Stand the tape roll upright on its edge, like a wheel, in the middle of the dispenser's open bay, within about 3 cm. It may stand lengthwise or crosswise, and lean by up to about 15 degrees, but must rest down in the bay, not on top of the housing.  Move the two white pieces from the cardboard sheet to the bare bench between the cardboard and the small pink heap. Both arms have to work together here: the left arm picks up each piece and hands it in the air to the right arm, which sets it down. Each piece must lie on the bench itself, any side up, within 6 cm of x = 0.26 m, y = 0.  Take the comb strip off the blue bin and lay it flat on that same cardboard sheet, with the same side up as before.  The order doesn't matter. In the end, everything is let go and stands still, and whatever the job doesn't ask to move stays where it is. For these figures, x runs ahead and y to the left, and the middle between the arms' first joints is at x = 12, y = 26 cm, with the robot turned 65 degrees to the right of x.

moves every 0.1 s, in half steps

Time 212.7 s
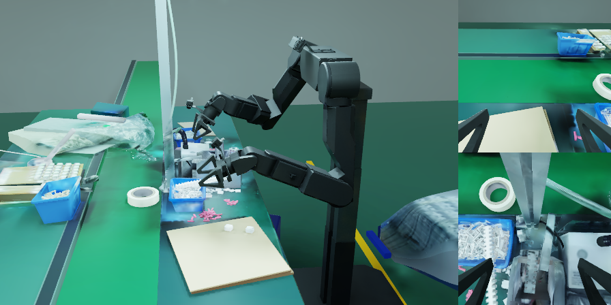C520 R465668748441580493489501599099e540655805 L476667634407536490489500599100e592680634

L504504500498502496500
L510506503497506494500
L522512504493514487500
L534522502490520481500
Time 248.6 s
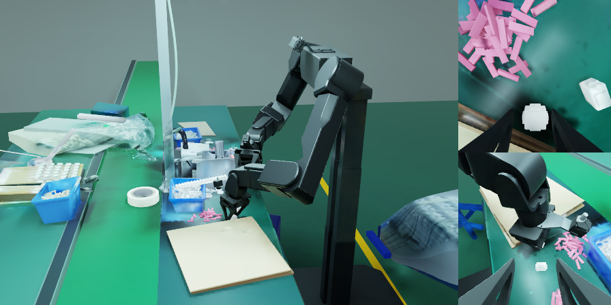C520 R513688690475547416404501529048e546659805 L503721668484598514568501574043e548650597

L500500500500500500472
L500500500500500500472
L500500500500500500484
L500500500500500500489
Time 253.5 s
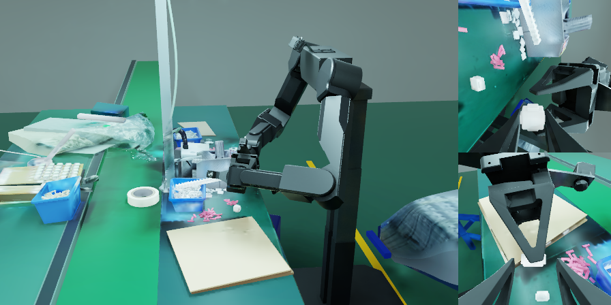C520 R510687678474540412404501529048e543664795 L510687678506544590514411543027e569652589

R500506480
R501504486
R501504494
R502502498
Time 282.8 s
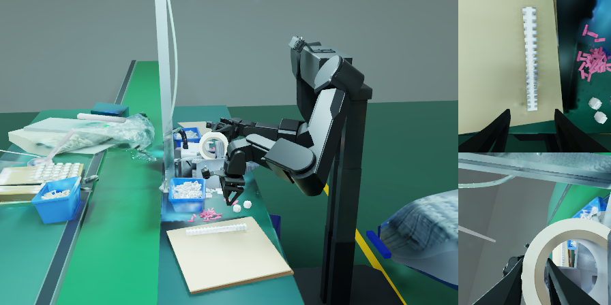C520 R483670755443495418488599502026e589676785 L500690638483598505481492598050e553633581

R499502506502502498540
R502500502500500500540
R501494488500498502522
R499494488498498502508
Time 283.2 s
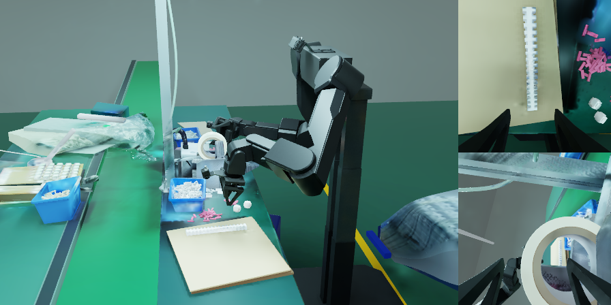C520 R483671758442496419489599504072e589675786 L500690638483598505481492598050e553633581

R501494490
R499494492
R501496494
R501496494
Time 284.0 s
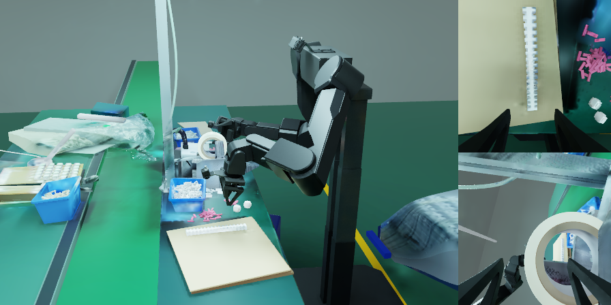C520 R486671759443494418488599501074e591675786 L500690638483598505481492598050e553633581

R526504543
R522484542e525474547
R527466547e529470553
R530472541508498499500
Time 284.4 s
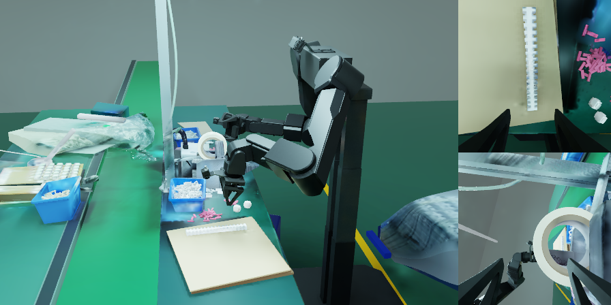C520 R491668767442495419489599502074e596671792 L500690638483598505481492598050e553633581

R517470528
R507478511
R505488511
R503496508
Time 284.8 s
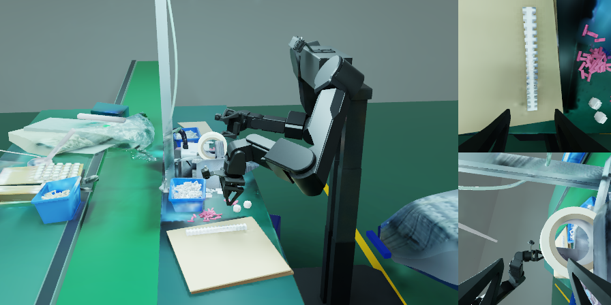C520 R492666769442495419488599502074e598670794 L500690638483598505481492598050e553633581

R503496508
R503496508
R503496508
R501496506
R500498502
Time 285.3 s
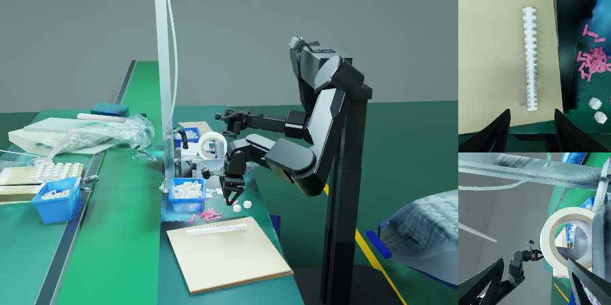C520 R493665769442496419488599503074e598670795 L500690638483598505481492598050e553633581

R500498502
hold
hold
hold
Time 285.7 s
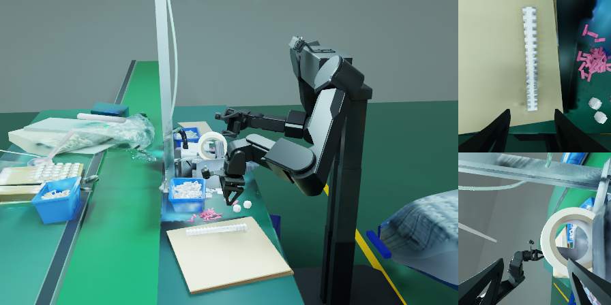C520 R493665770442496419488599503074e598670795 L500690638483598505481492598050e553633581

hold
hold
hold
hold
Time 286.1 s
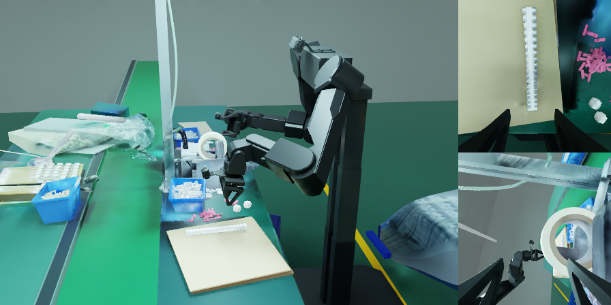C520 R493665770442496419488599503074e598670795 L500690638483598505481492598050e553633581

hold
hold
hold
hold
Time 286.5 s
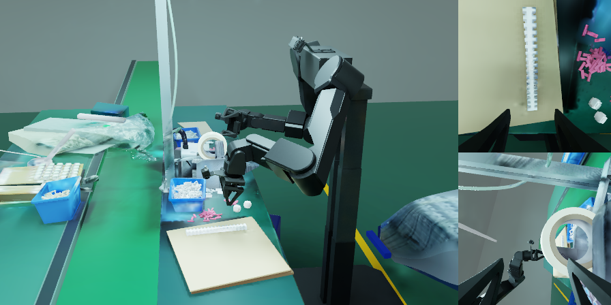C520 R493665770442496419488599503074e598670795 L500690638483598505481492598050e553633581

done
